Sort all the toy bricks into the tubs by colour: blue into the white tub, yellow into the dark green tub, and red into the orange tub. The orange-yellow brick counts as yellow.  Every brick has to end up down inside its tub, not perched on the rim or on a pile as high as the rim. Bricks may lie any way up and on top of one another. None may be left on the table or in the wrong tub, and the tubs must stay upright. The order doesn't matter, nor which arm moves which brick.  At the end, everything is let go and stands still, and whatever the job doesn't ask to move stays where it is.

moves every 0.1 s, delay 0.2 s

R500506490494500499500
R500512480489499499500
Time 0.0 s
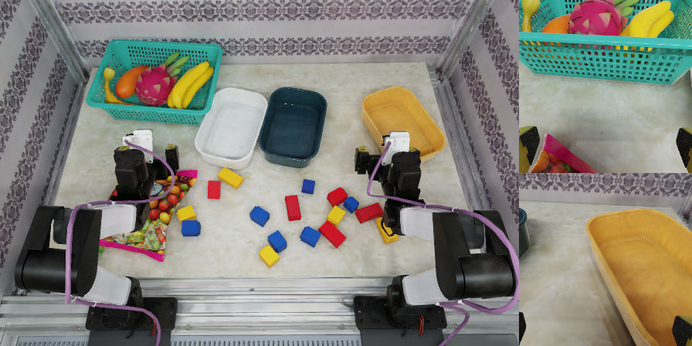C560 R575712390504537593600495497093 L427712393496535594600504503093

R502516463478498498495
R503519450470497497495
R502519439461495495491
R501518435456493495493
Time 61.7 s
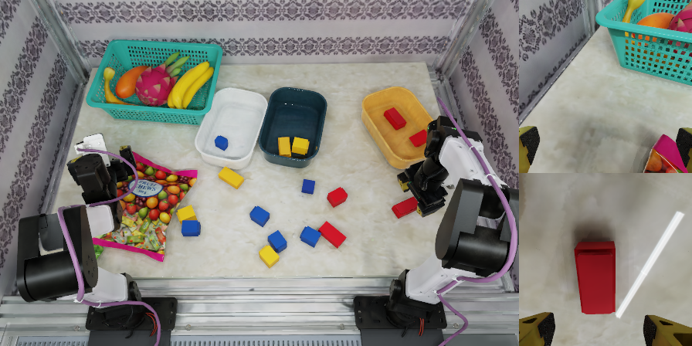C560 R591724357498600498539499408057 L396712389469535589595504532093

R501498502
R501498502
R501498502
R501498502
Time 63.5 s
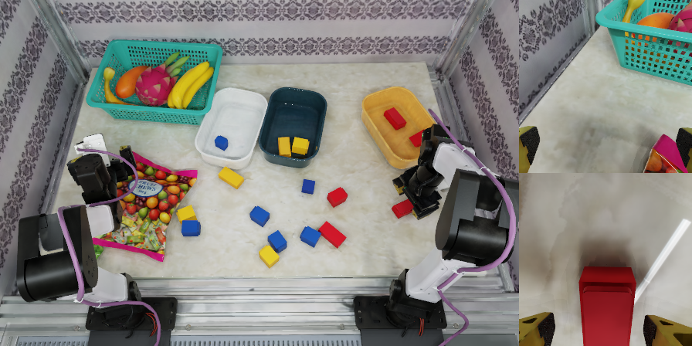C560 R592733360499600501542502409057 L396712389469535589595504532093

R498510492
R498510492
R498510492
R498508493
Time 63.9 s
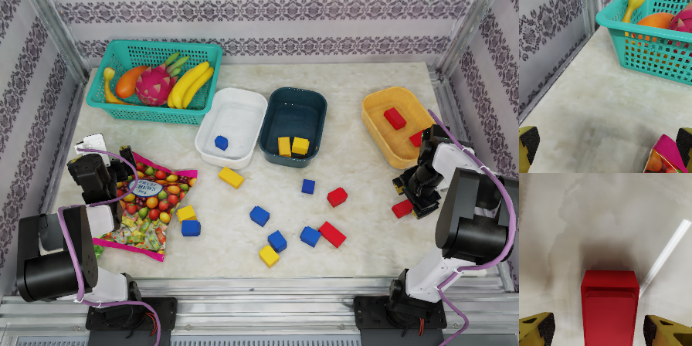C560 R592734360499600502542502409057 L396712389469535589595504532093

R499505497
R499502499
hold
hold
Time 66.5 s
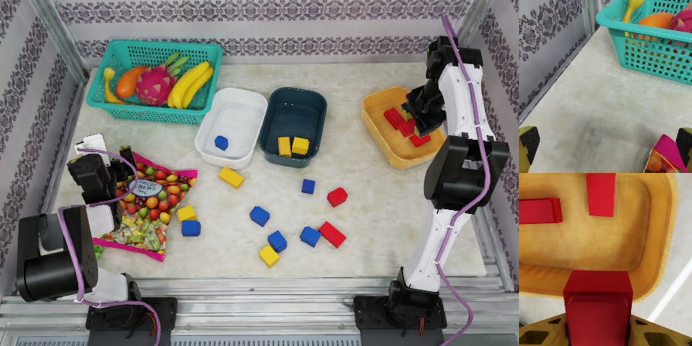C560 R593703401501599513539512409031 L396712389469535589595504532093

R503551539509504498490
R502555527506503498490
R502556518503503498490
R501544511501503498490
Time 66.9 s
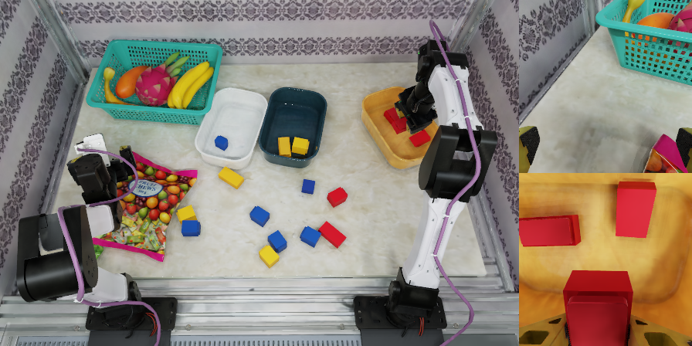C560 R593716409501599515538513408031 L396712389469535589595504532093

R501532507501503499490
R501517507502502499490
R500511506
R500507506
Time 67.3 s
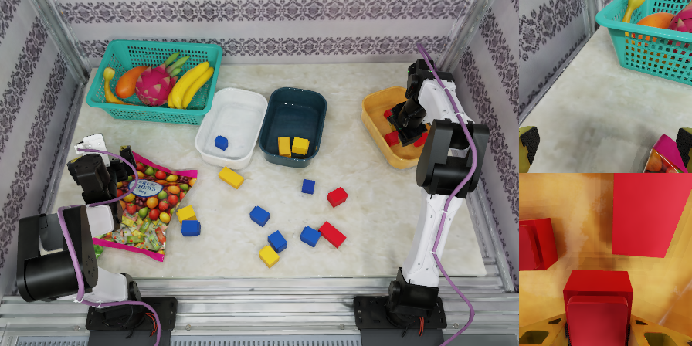C560 R593730409501599512537511408031 L396712389469535589595504532093

R500505505
R500504504501502499517
R500503504500502499517
R500503503500502499515
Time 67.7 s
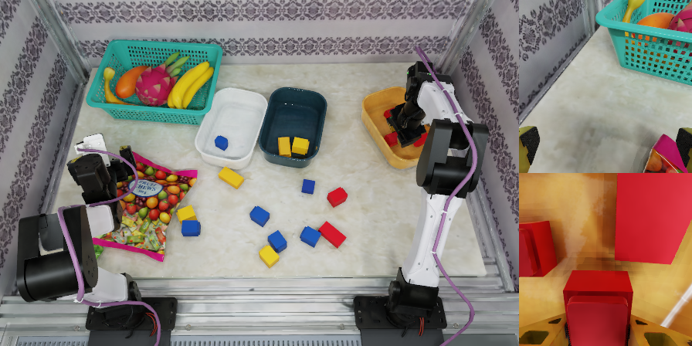C560 R593731410501599514537512408031 L396712389469535589595504532093

R500503503
R500502503
R501501503
R502499504
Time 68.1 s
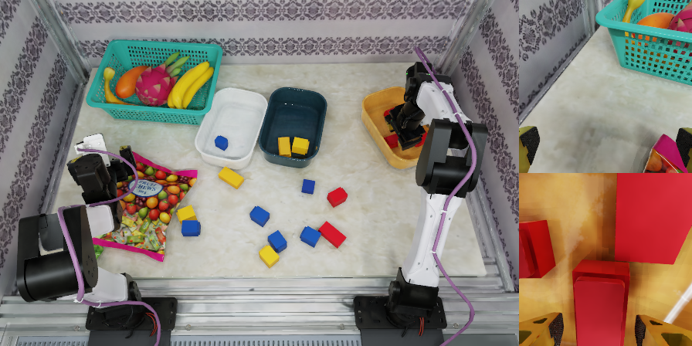C560 R593732410501599513537512408046 L396712389469535589595504532093

R503498503
R502498503
R502497503
R501497503
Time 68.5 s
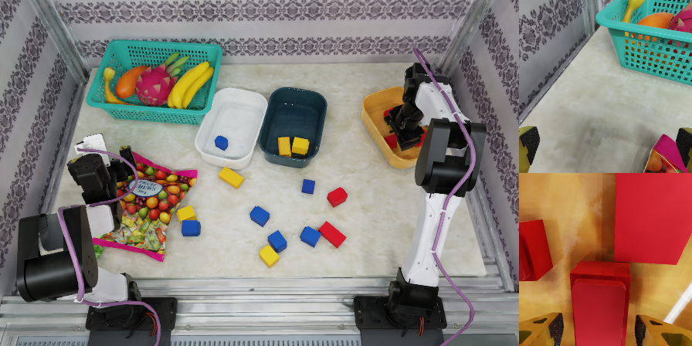C560 R593733410501599512536511407046 L396712389469535589595504532093

R501497502
R500498501
hold
hold
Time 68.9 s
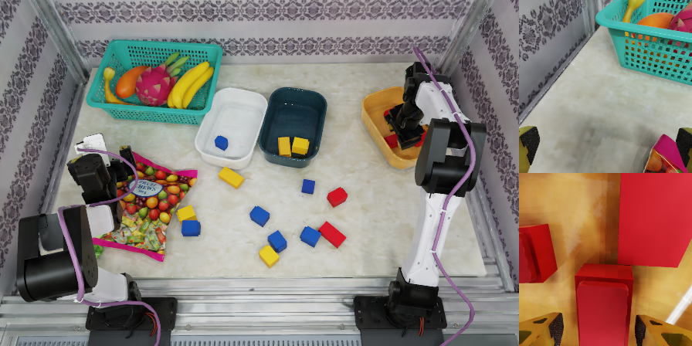C560 R593732411502599513536512407046 L396712389469535589595504532093

R500487497
R499475494499500501500
R498457490500500500500
R496443484
R489441470499498500506
R482437461499497500506
R471442446498495500509
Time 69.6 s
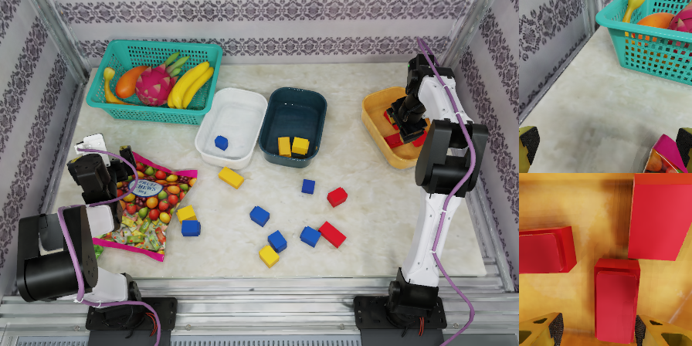C560 R593725412502599515536513408047 L396712389469535589595504532093

R462454433496493500506
R455473420492491500511
R452484417492490500509
R452493416492490500514
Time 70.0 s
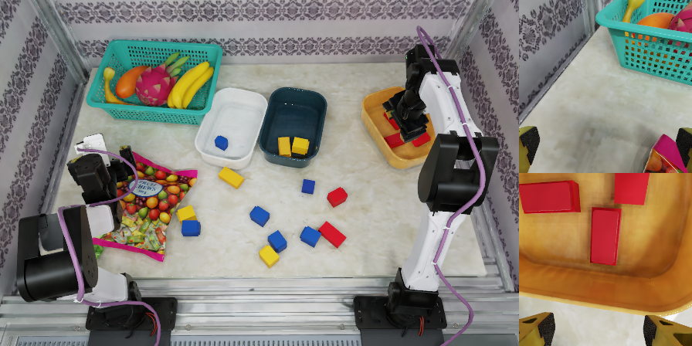C560 R584709401502598518542515411058 L396712389469535589595504532093

R453497417492490501509
R454501418493491501513
R453504419493493502509
R452509421494494503511
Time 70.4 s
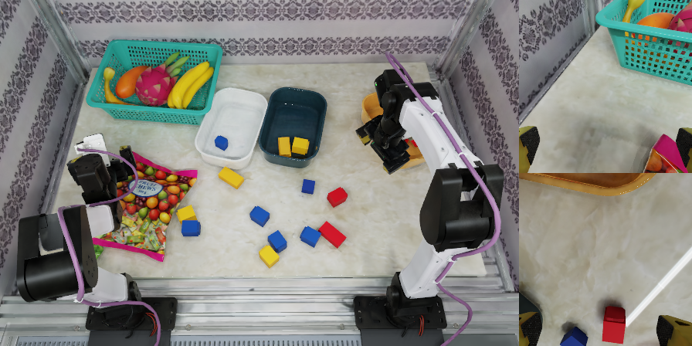C560 R566707378500599512554510417075 L396712389469535589595504532093

R452511425495495505507
R459516434496496505507
R463520444497497505500
R475522458497498504500
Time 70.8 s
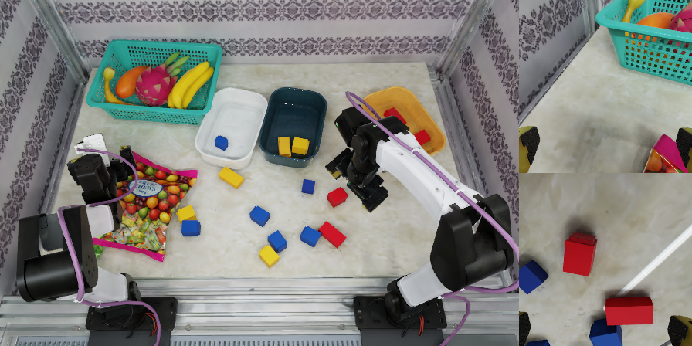C560 R549711355499600506565506424088 L396712389469535589595504532093

R484523469497498504500
R497521480496501501500
R504520485495501498500
R504513489496501498500
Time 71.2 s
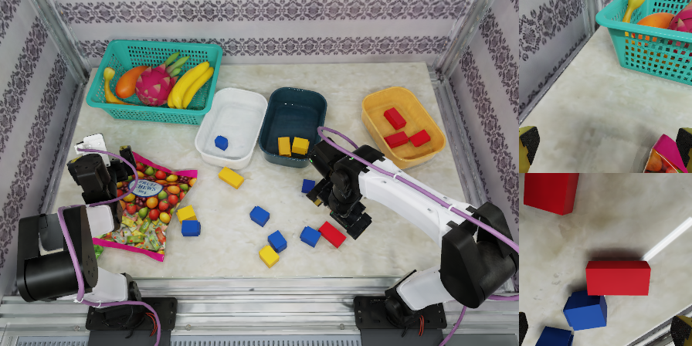C560 R540718343498600503570503428091 L396712389469535589595504532093

R504510489496501499500
R505508489496501499500
R506507489496501499500
R506507488496500499500
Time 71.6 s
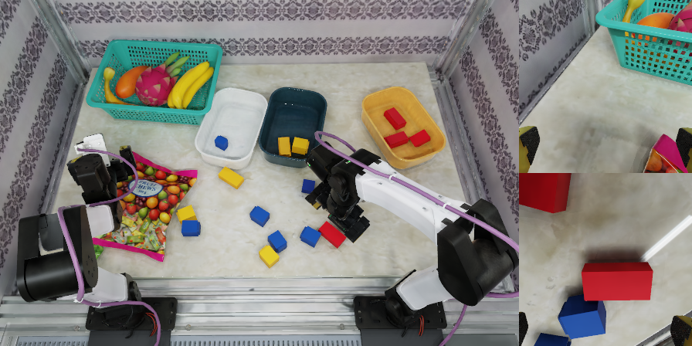C560 R540720343499600503569503428091 L396712389469535589595504532093

R506507488496500499500
R505505490497500499500
R502501494
R501499496
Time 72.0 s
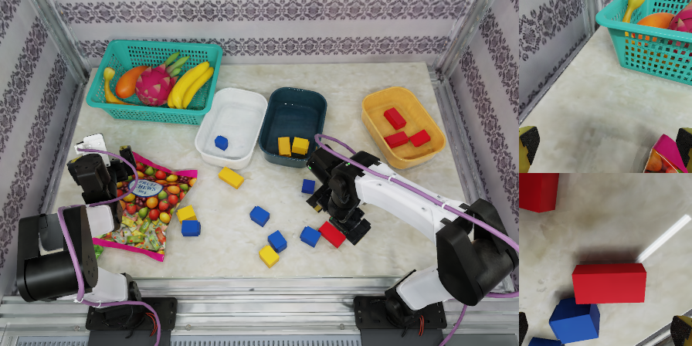C560 R541722341500600501569500427091 L396712389469535589595504532093

R500498497
R500498497
R500498498
R500498498
R500498498
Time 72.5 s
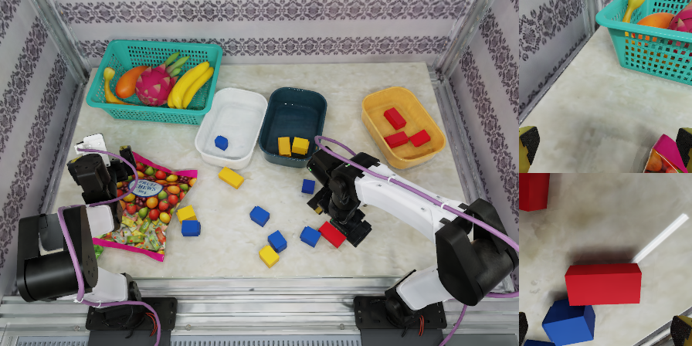C560 R541723341500600500569500427091 L396712389469535589595504532093

R501499498
R501499498
R501500498
hold
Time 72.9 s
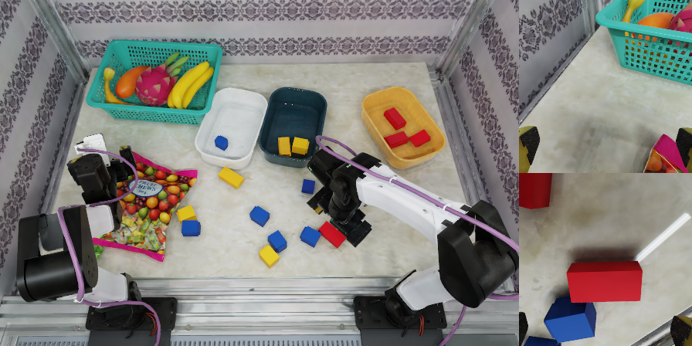C560 R541722341499600500569501427091 L396712389469535589595504532093

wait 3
R498506501500498501500
R495511504502495502500
R494520505503495502500
R492525510504495503500
R492527511504496503500
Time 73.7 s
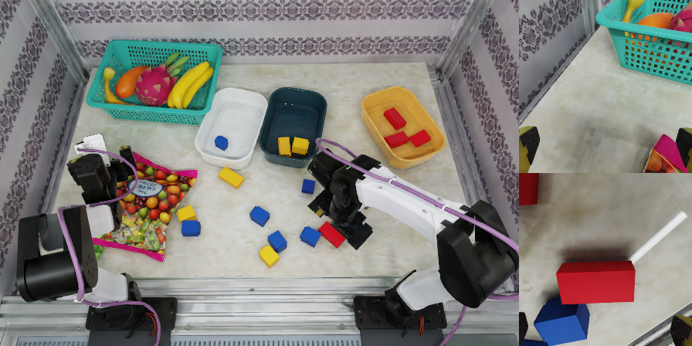C560 R542724339500600498569499428091 L396712389469535589595504532093

R493528511503497502500
R495525508502497501500
R496521506501497501500
R495513507501497501500
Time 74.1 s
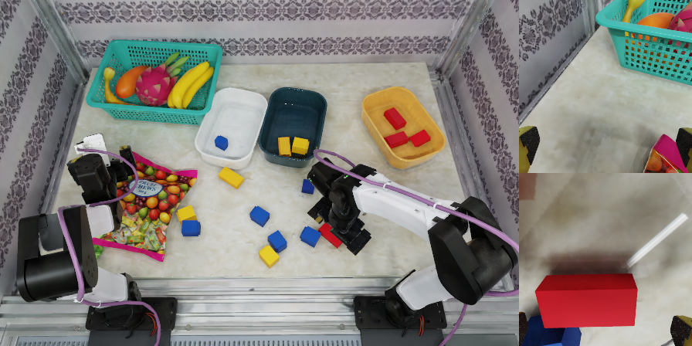C560 R542731338500600498570498429091 L396712389469535589595504532093

R494509508502497501500
R494507509502497501500
R495506508502497501500
R495506508502498501500
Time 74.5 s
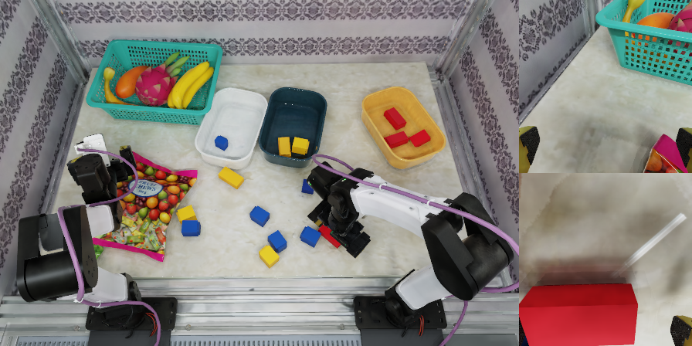C560 R542734337501600498570498429091 L396712389469535589595504532093

R495506508501498501500
R496505507
R497502505
R498500504
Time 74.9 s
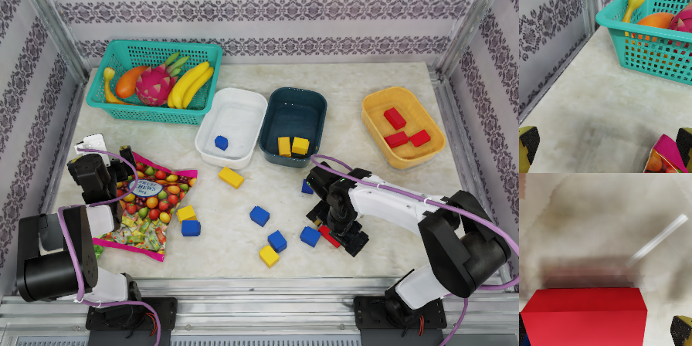C560 R542735338501600498571498430091 L396712389469535589595504532093

R499499503
R499499502
hold
hold
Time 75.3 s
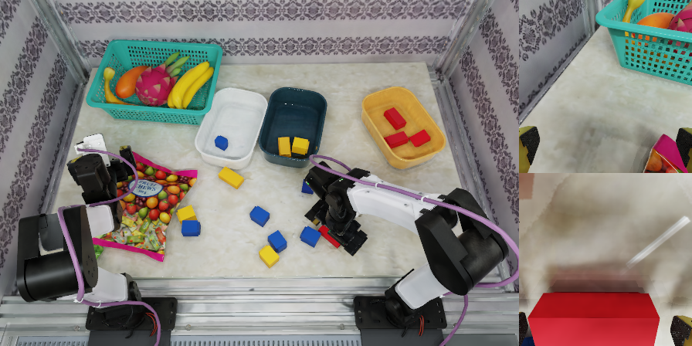C560 R541735339500600499572499431091 L396712389469535589595504532093

R500499501500500500460
R499499501500500500460
R499499500500500500460
R499499500500500500460
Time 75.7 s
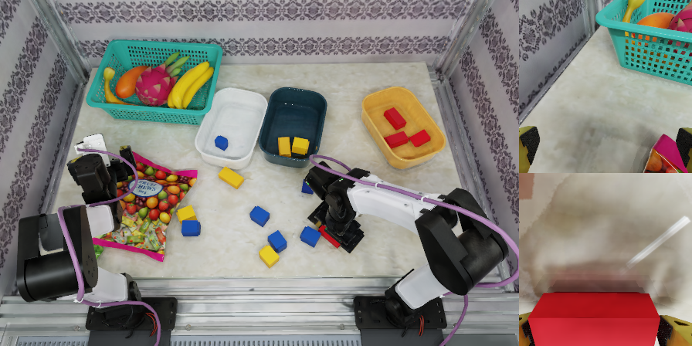C560 R541735339500600499572499431067 L396712389469535589595504532093

R500499501500500500460
R500499501500500500460
R501488499
R502476497
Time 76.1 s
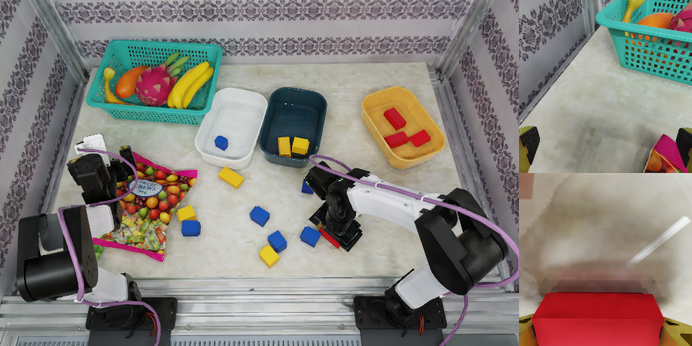C560 R541735339500600499572499431063 L396712389469535589595504532093

R508465500500498500490
R515456502
R525457514499499498490
R532462525497499496490
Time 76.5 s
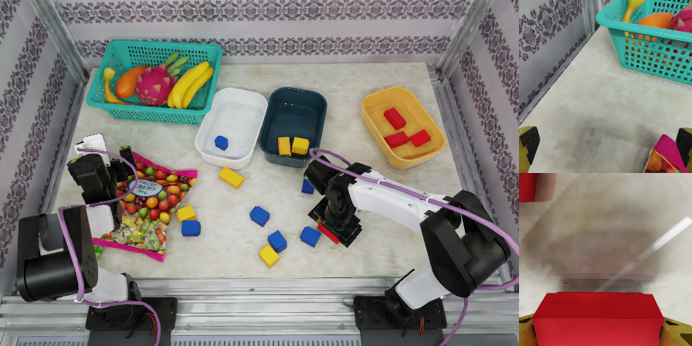C560 R540730341499600500573501431063 L396712389469535589595504532093

R537465539499502497490
R540468547500503497490
R541471552502506499490
R540472555503507501490
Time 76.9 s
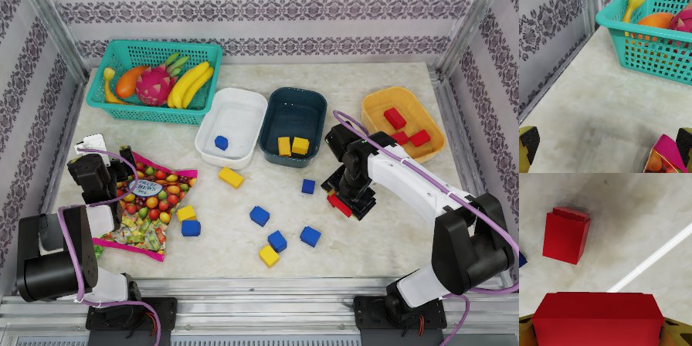C560 R548716355497600505569506428063 L396712389469535589595504532093

R540474556504509502490
R538475558504510503490
R537480559505510504490
R537483560505510505490
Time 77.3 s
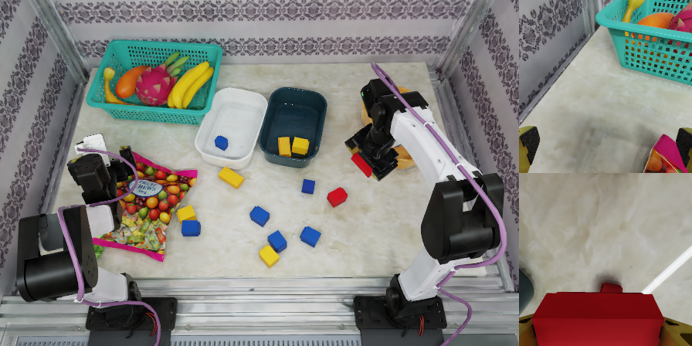C560 R562707378497599513559513420063 L396712389469535589595504532093

R536492562505510506490
R536498564506510506490
R532510566508509505490
R528519567509508504490
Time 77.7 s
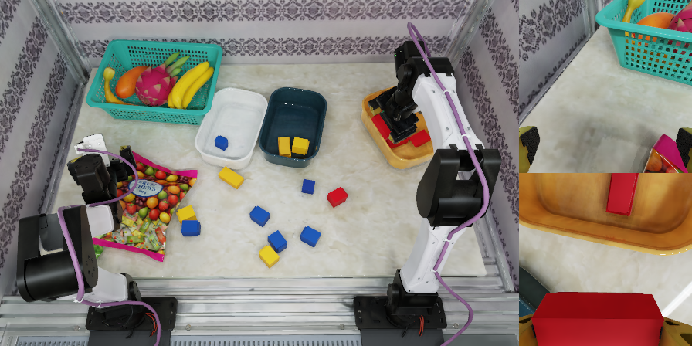C560 R576701401495597523546523414063 L396712389469535589595504532093

R522531559509506503490
R518539556509506503490
R512546539506505503490
R508549529504504502490
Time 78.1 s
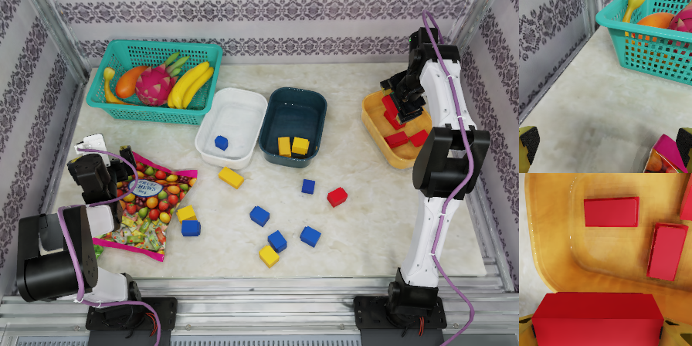C560 R585709419494596529539529413063 L396712389469535589595504532093

R503540517503503502490
R500535509501502501490
R496526506500501501490
R493519505
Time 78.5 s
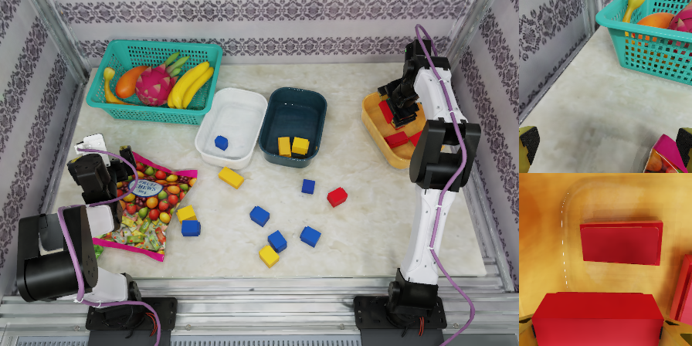C560 R587723426493595529537530412063 L396712389469535589595504532093

R495514504
R497511503
R497510503
R497510503
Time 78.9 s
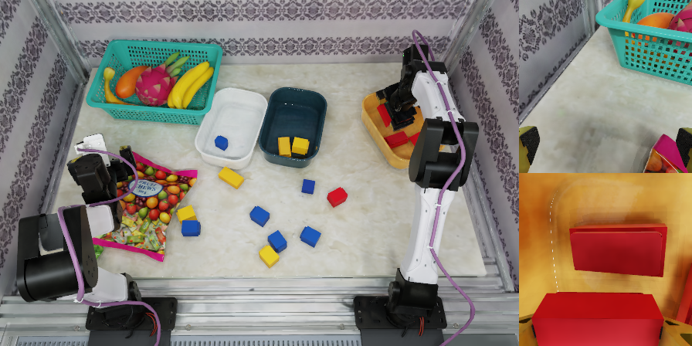C560 R587726426493595529537530412063 L396712389469535589595504532093

R497510502500501501522
R497510502500501501522
R497509501500500501519
R497508501
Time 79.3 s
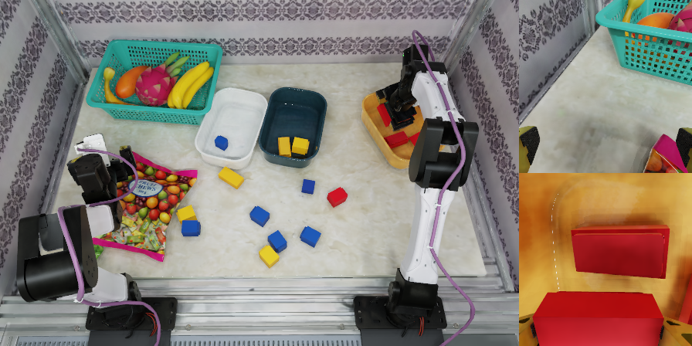C560 R587726427493595530536530412073 L396712389469535589595504532093

R498505500
hold
hold
hold
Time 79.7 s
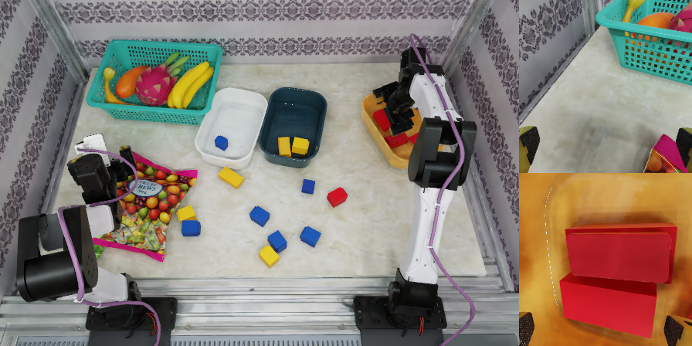C560 R586729427492595529536530412083 L396712389469535589595504532093

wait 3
R501485496
R501471493
R497452486500500499500
R493434481501500498500
R487428465500500496500
R481426451499500494500
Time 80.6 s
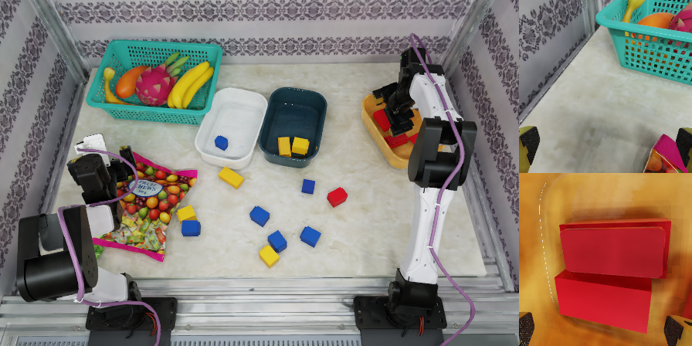C560 R586728425492596527536528411083 L396712389469535589595504532093

R471438433495499493491
R467457420491499492491
R463477413487499492488
R461487412485499492493
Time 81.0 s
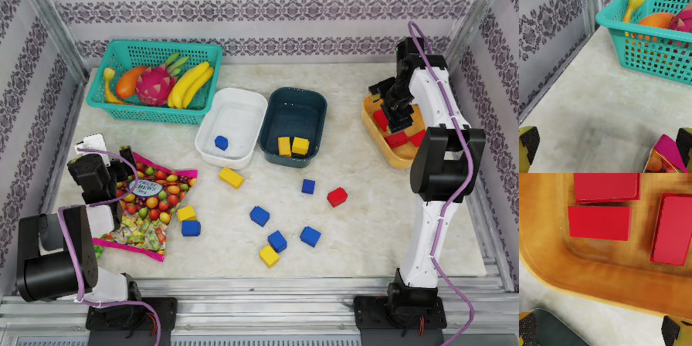C560 R576711413492596526539527412077 L396712389469535589595504532093

R461492417487500493490
R461495420489500494493
R466500431493500495493
R470504443497499495500
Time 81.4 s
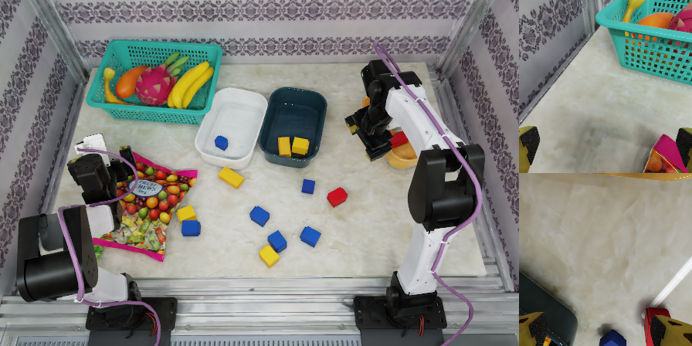C560 R559711388495599511546512412064 L396712389469535589595504532093

R483509459499500496500
R492512473501500496500
R501513487500502497500
R506512494499503497500
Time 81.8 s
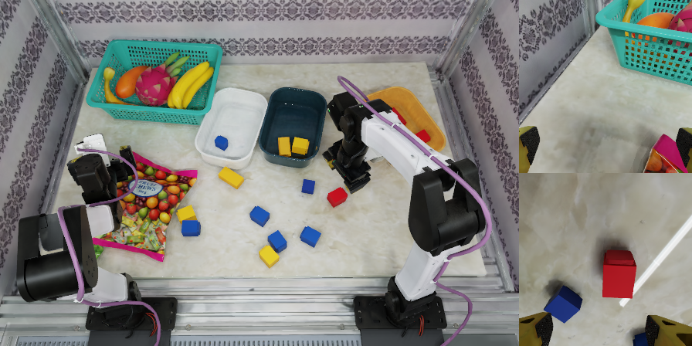C560 R546717368497600501551502414059 L396712389469535589595504532093

R507504500500503497500
R507501500500502497500
R507500499500501497500
R507499498499501497500
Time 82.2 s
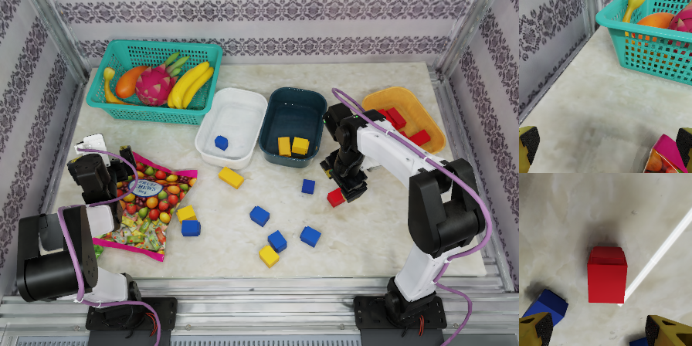C560 R546721366497600500550501413059 L396712389469535589595504532093

R507499498499501497500
R507499498499501497500
R507499497499501497500
R506499497499501497500
R505499497
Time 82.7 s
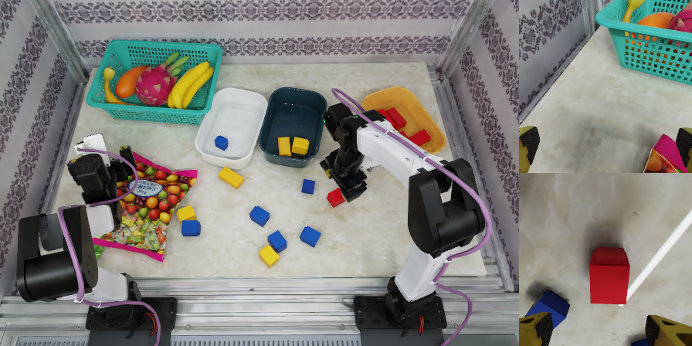C560 R546722366497600500550502413059 L396712389469535589595504532093

R504499497
R503499496
R502499496
R501499497
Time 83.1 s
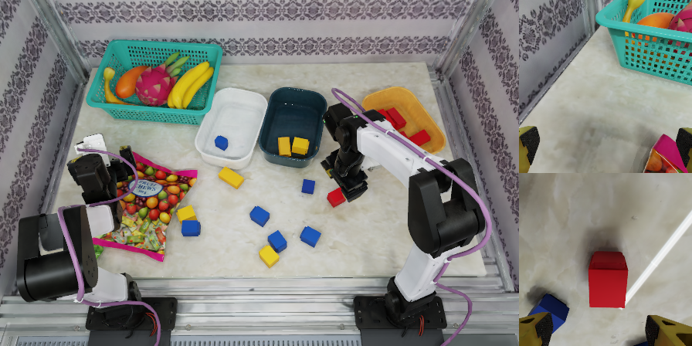C560 R547722367499600500550501413059 L396712389469535589595504532093

R501499498
hold
hold
hold
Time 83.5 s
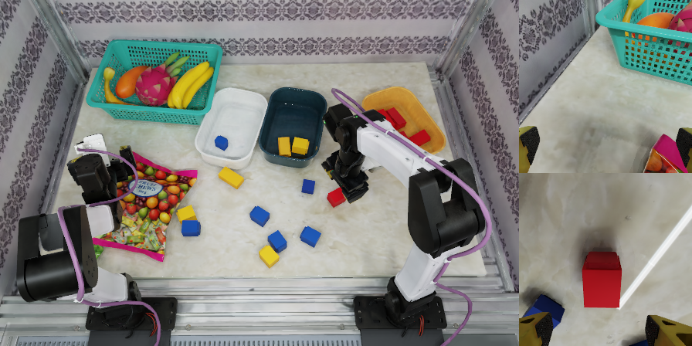C560 R547722366500600499549499413059 L396712389469535589595504532093

hold
R499505504502500501500
R499510508504501502500
R499519508504501502500
R498525511505501502500
R497528511505501502500
R496529510504501502500
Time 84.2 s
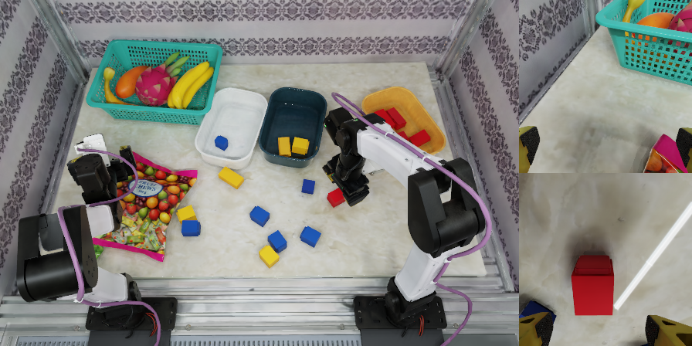C560 R548725364500600498549498413059 L396712389469535589595504532093

R497524508503500502500
R497519507502500501500
R496511508503500502500
R496508508503500502500
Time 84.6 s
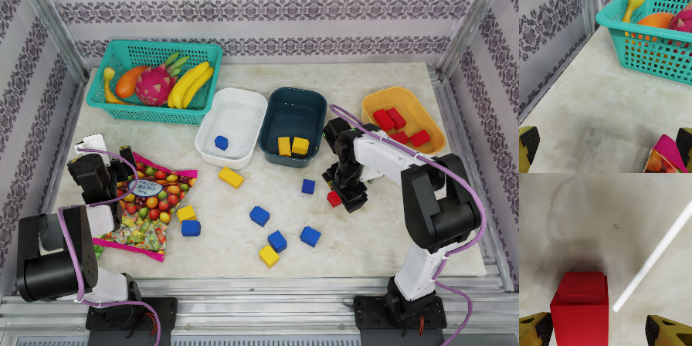C560 R548732363501600497549497413059 L396712389469535589595504532093

R496506508503500502500
R496505508503500502500
R496505507503500502500
R496505507
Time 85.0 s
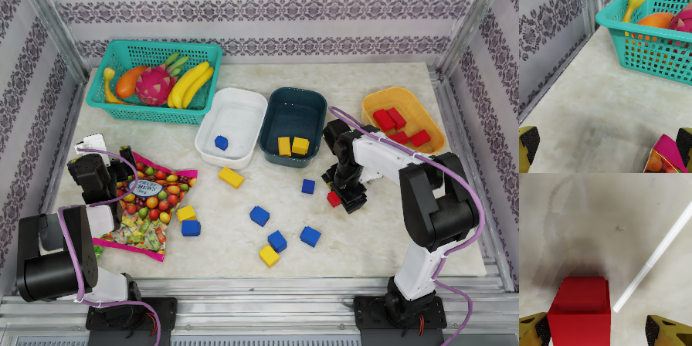C560 R548733364501600497549497413059 L396712389469535589595504532093

R497505506
R497503504
R498501502
hold
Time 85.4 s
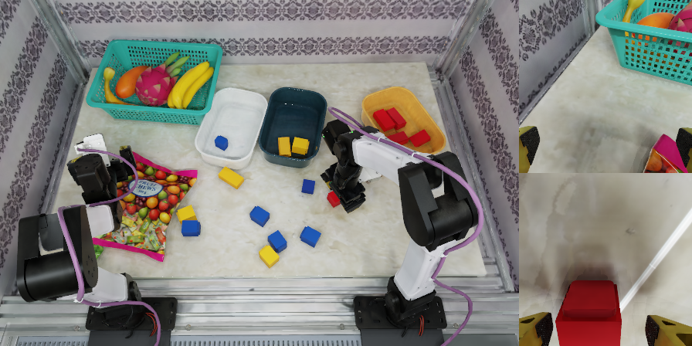C560 R548734365500600499549499413059 L396712389469535589595504532093

hold
hold
hold
R500500499499500500460
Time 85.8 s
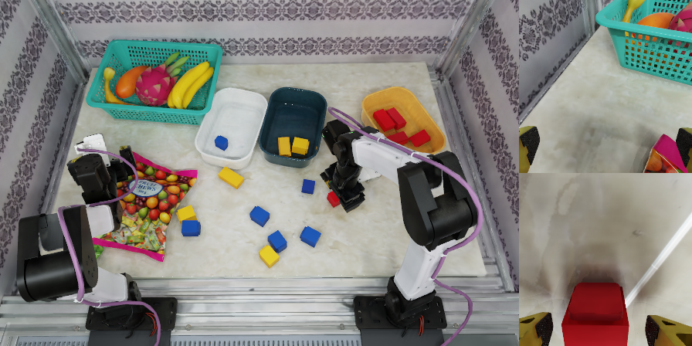C560 R548734366500600500549500413059 L396712389469535589595504532093

R500500499499500500460
R499500499499500500460
R499500499499500500470
R499500499499500500470
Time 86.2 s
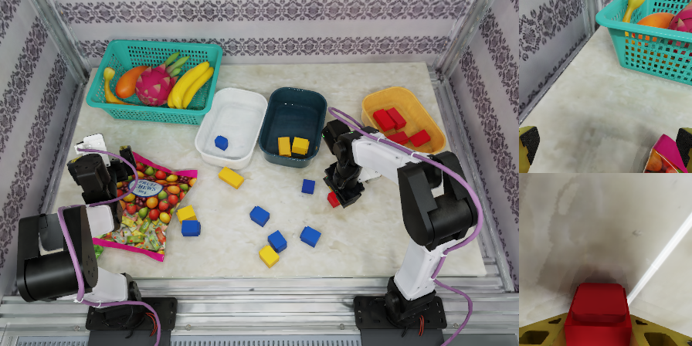C560 R548734366500600500549500413031 L396712389469535589595504532093

R499500499499500500470
R502487497
R504474495498498500490
R511457496498491499490
R518442501499485500490
R533439512498468501490
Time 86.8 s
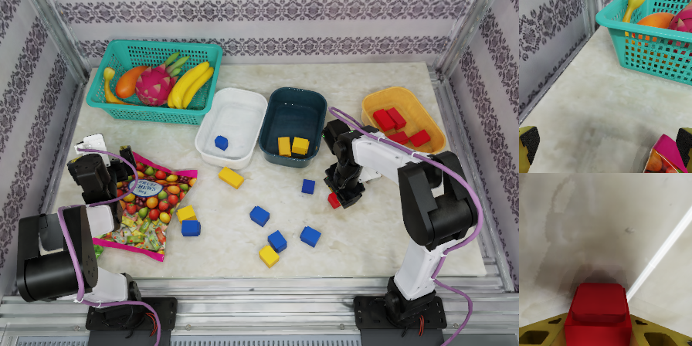C560 R548733365500600497549498413031 L396712389469535589595504532093

R545444519495453501490
R556450526495438502490
R560459529495427502490
R562469531495424501490
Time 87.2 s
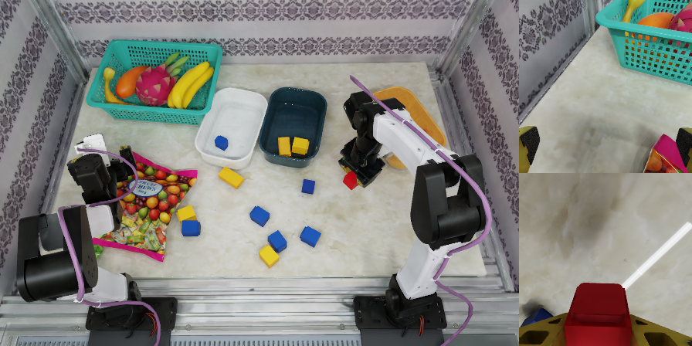C560 R558717373499600499568500427031 L396712389469535589595504532093

R561473533496423501490
R560482539500430500490
R559492542502436499490
R552511541504449497490
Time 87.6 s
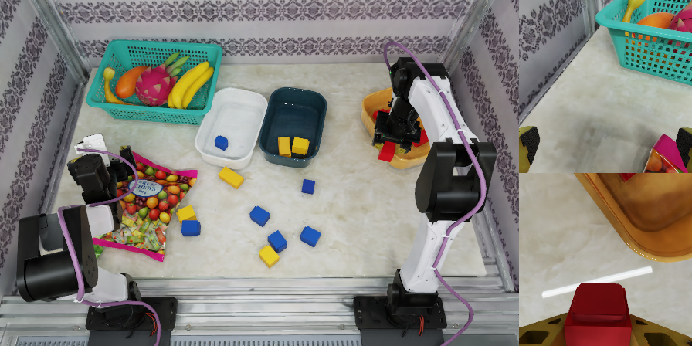C560 R579708388498600498598501479031 L396712389469535589595504532093

R544525541506459496490
R529540527504472497490
R520546523504481497490
R511540513503488498490
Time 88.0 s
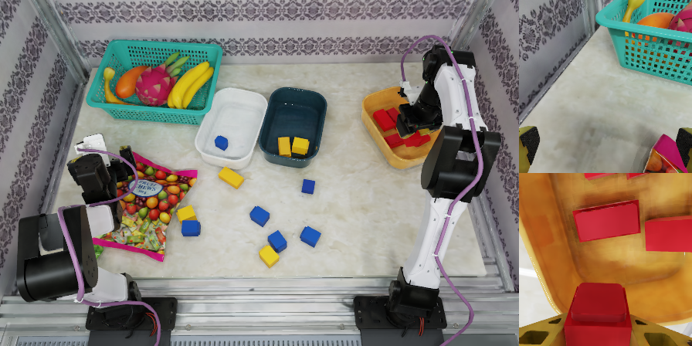C560 R595714399498600498597502522031 L396712389469535589595504532093

R507535505501492499490
R504523504501494498490
R504513505502496498490
R503506506502496498490
